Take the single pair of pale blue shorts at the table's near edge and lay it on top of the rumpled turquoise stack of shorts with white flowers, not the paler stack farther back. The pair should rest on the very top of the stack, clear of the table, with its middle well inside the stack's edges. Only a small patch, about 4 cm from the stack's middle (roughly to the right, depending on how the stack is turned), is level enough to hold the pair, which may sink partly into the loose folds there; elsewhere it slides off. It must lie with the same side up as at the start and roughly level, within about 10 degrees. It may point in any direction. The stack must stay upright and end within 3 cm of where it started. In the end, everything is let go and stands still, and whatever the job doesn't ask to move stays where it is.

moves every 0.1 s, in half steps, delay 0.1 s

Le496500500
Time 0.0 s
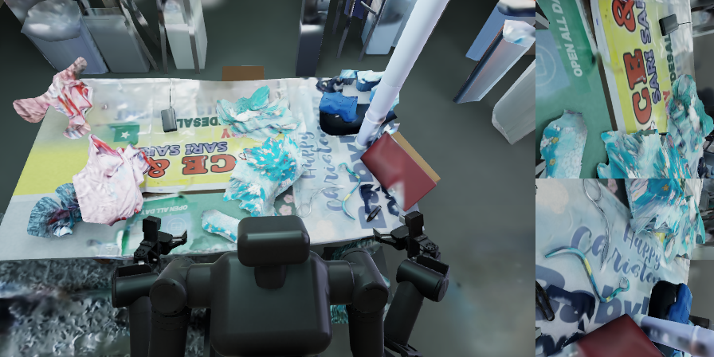C561 R606767356469557576592498539107e576751246 L416771353519559578597500476107e427740231

L500502502500504502500e488496501
L502506504498508504500e472492503
L502510506498512506500e458488506
L505512510498516508500e445484509
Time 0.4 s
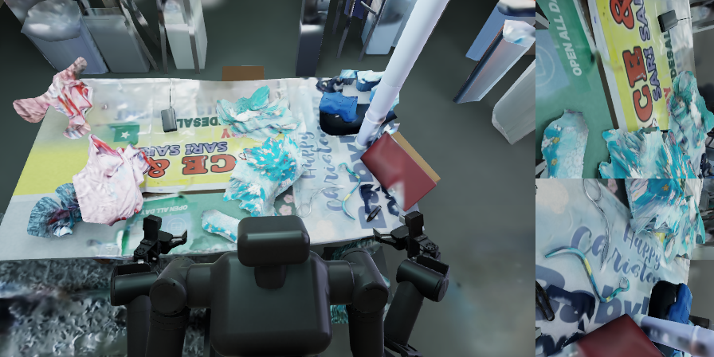C561 R606767356469557576592498539107e576751246 L416771354522560577596502471107e421739231

L505514510495520510500e435480515
L507516512493524510500e425474520
L509520513493526510500e417468526
L511522513493528512500e412462533
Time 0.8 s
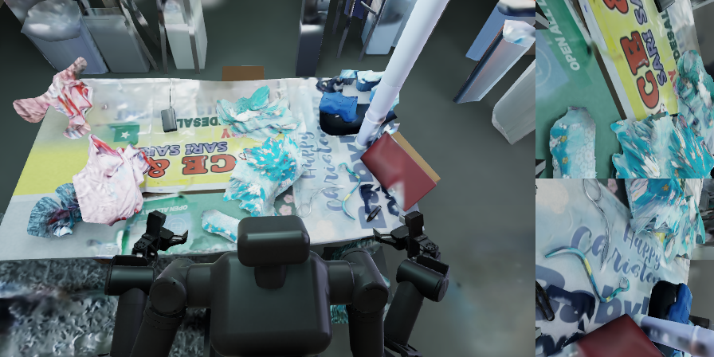C561 R606767356469557576592498539107e576751246 L418775358530565570588509454107e405732237

L513526513491532514500e410456543
L517528515491534514500e407452555
L519530515491536514500e410448565
L521532513491536516500e414444576
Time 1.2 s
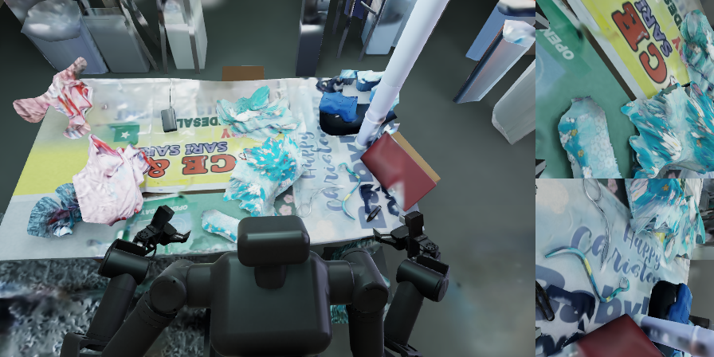C561 R606767356469557576592498539107e576751246 L421779360538571559575513436107e389724246

L523532513489538515500e419442588
L527534511489540513500e429440598
L529536512489540513500e438440607
L532540510489538513500e450442616
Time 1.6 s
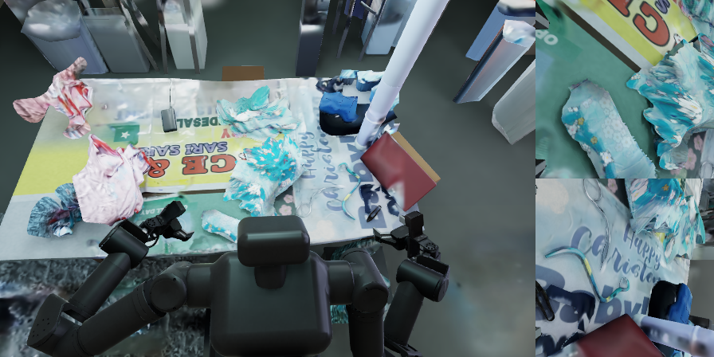C561 R606767356469557576592498539107e576751246 L427785363545578543553515417107e375713266

L536538510489540513500e464444622
L538538506489540513500e477448627
L540538506489540513500e491452630
L544538504489538511500e503458630
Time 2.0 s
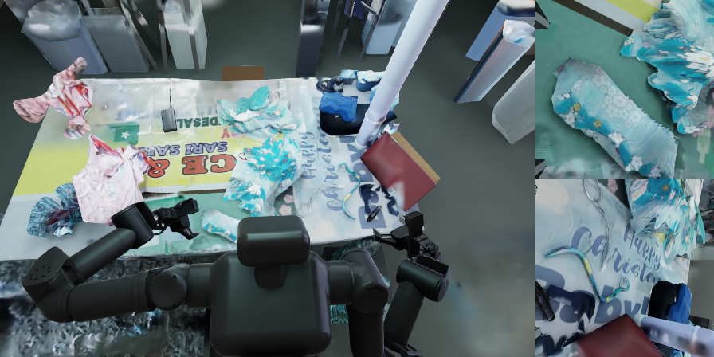C561 R606767356469557576592498539107e576751246 L435792365547585524526512404107e370702291

L548538503491538510500e517466627
L546536502493536512500e528468622
L548534503493536510500e538474618
L552534497492534508500e546480609
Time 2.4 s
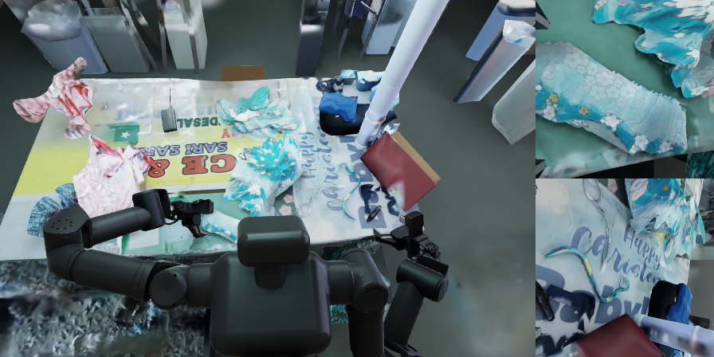C561 R606767356469557576592498539107e576751246 L445799366545589507499508400107e374695315

L548534495494532508500e551486599
L550530493494530506500e553490589
L547528490494526506500e554494577
L543526490496524504500e553496567
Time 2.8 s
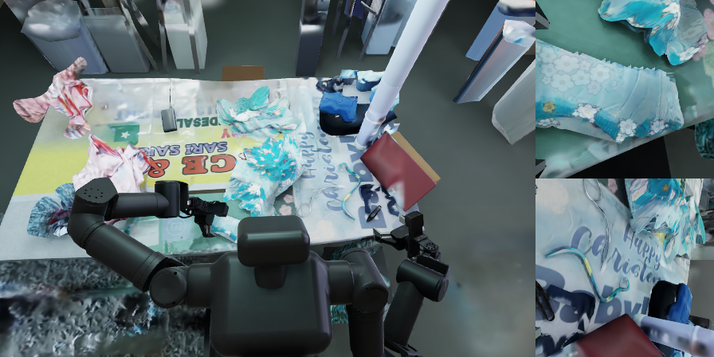C561 R606767356469557576592498539107e576751246 L457806365541591492476503403107e385693335

L541522490498522504500e549498555
L533518490498518504500e544500544
L528514491498514502500e536500534
L520512495498510500500e527502523
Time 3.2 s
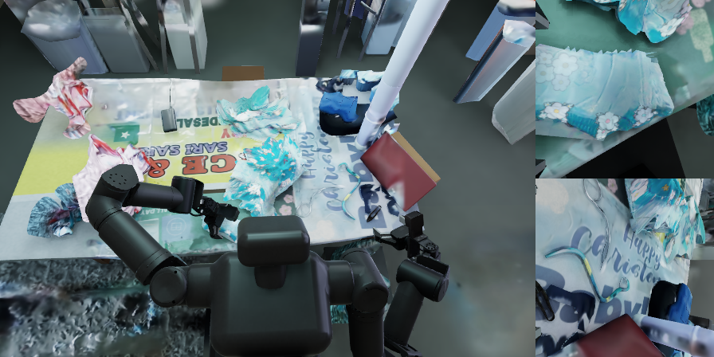C561 R606767356469557576592498539107e576751246 L463808363538591487465501406107e393692343

L512508497e515502513
L504504498e506500504
hold
hold
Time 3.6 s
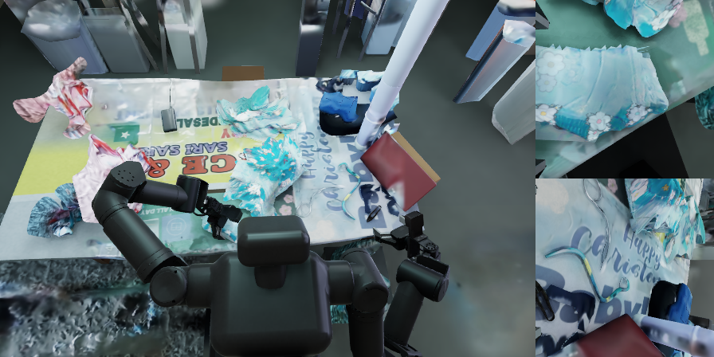C561 R606767356469557576592498539107e576751246 L464809362538591485463500407107e395692345

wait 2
L498504496
L498506494
L496508494
L496508494
L496508494
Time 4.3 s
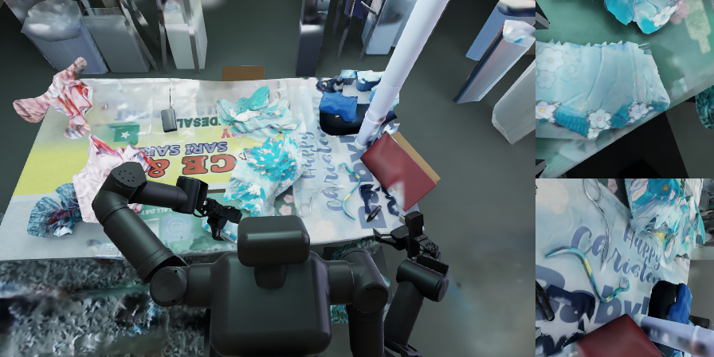C561 R606767356469557576592498539107e576751246 L464811361538591485463500407107e395693345

L498504496
L498506496
L496508496500500502500
L496508494
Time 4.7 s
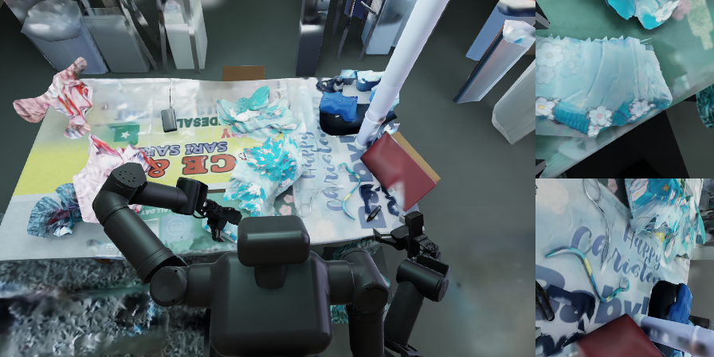C561 R606767356469557576592498539107e576751246 L464812360538591485463500407107e395694345

L496508496
L496508494
L498510496
L500510500
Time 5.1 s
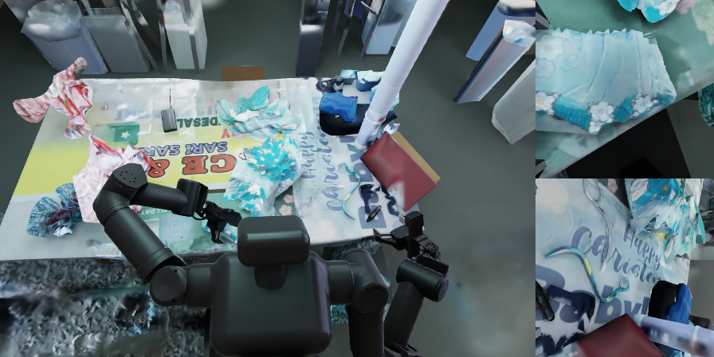C561 R606767356469557576592498539107e576751246 L463813360538591485463500407107e395695345

L500510502
L500508502
L498504498
L498502494
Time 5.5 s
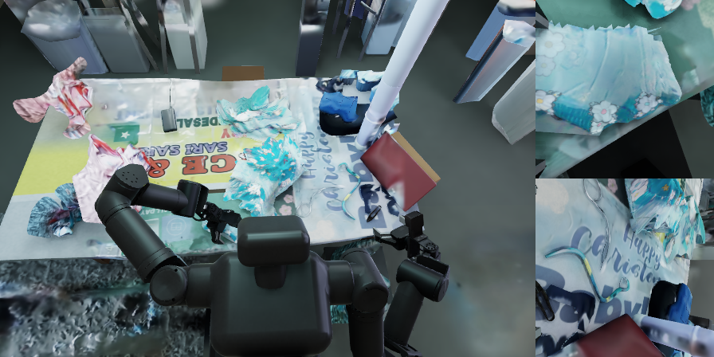C561 R606767356469557576592498539107e576751246 L463815360537592485463500407107e396696346

L497500490
L497500490
L494500492
L494498492
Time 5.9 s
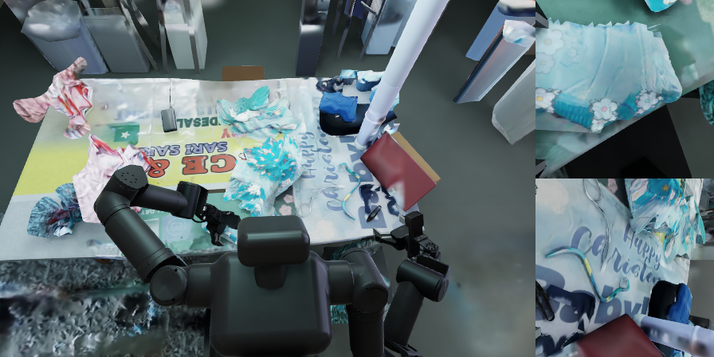C561 R606767356469557576592498539107e576751246 L462815357538591485463500407107e395696345

L494498492
L494500492
L494500492
L498500498
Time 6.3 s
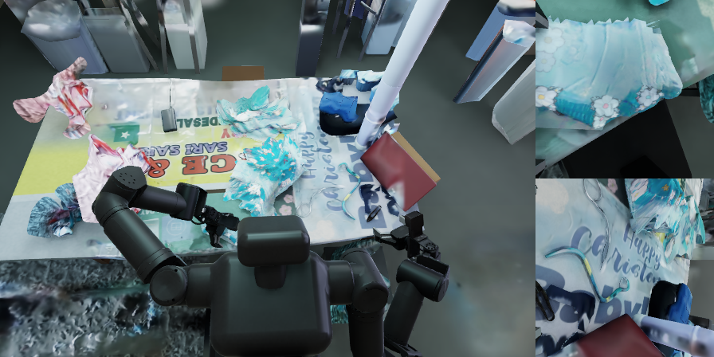C561 R606767356469557576592498539107e576751246 L462815356538591485463500407107e394695345

L500502506
L501502510
L504502508
L506504506
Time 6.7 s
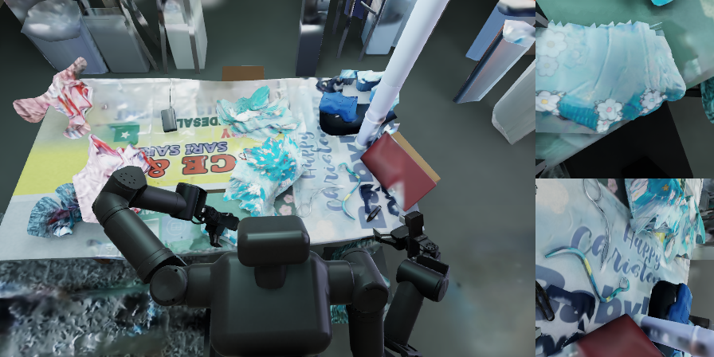C561 R606767356469557576592498539107e576751246 L462816357537592485463500407107e395696345

L504506506
L504506506
L504504506
L502506504
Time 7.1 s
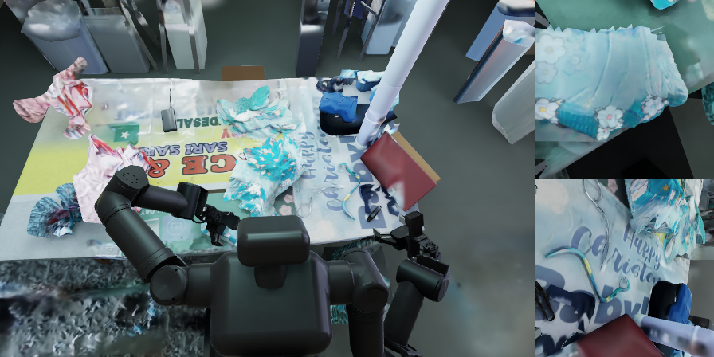C561 R606767356469557576592498539107e576751246 L462817358537592485463500407107e396697346

L500508502
L500508500
L502508500
L502508500
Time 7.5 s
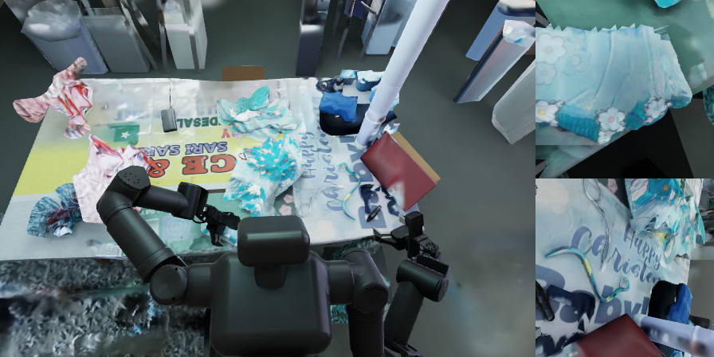C561 R606767356469557576592498539107e576751246 L463818359538591485463500407107e396698346

L500508498
L500500500
hold
L498498500
hold
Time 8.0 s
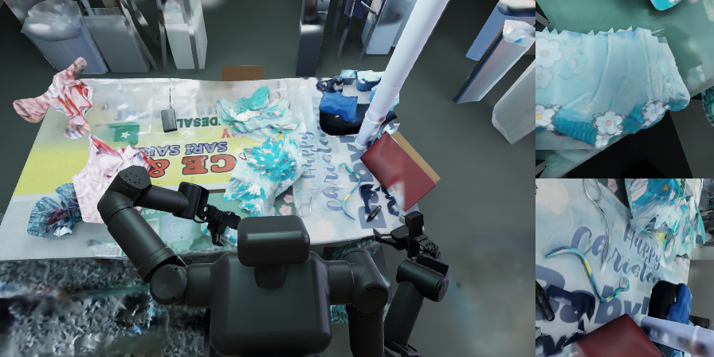C561 R606767356469557576592498539107e576751246 L463818359538591485463500407107e397698346

L502490504
L503480510
L503484510500500498460
L502492506502500498460
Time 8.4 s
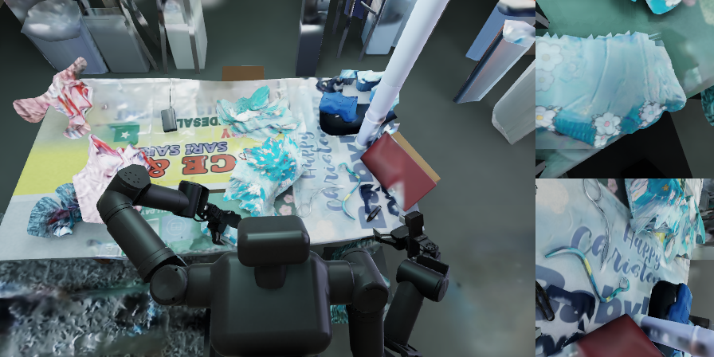C561 R606767356469557576592498539107e576751246 L464816360538591485463500407101e396697346

L498498502500500500460
L498502498500500502460
L498500500500500500460
L498500500500500500460
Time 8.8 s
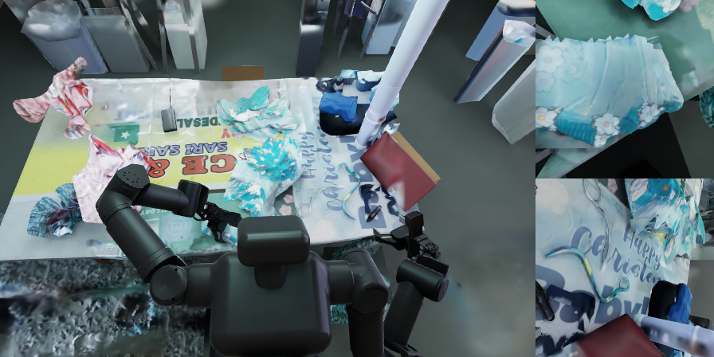C561 R606767356469557576592498539107e576751246 L464816360538591485463500407090e396696346

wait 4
L500482500
L500464500
L502436504
L502418504
